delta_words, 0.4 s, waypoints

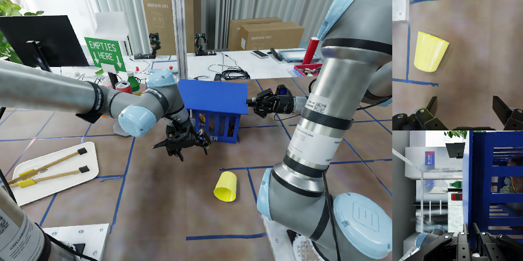R 198 462 652, -100 0 9, 0 100 0, 13. L -15 549 447, 28 96 -10, -96 27 -10, 84. Camera 651, -1 68 73, 100 2 0

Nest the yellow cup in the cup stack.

R right 0 tipaway 0 close 1 L right 79 down 24 near 93 tipaway 15 cw 15 tipright 1
